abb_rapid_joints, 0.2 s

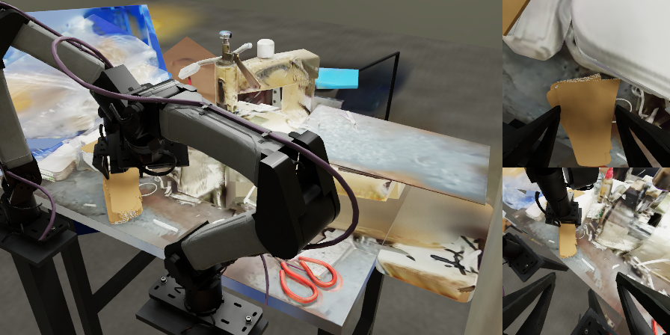R joints 80 41 44 -56 27 31, 110 -49 204, 54 45 -71, 64 -77 0, 81. L joints -24 88 46 -47 -7 -63, 224 152 38, 7 11 -99, 63 -78 -4, 72. Camera -453 -579 677, 73 41 -55, 49 -87 0
T_ROB_R: MoveAbsJ [79.8,41.2,44.5,-56.3,26.8,30.5], vmax, fine, tool0;
T_ROB_R: g_MoveTo 81.0;
T_ROB_L: MoveAbsJ [-24.4,88.3,46.0,-46.9,-7.3,-63.2], vmax, fine, tool0;
T_ROB_L: g_MoveTo 72.1;

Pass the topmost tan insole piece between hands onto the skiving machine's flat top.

T_ROB_R: g_MoveTo 80.8;
T_ROB_L: MoveAbsJ [-24.5,88.1,46.6,-47.3,-7.0,-63.2], vmax, fine, tool0;
T_ROB_L: g_MoveTo 63.7;
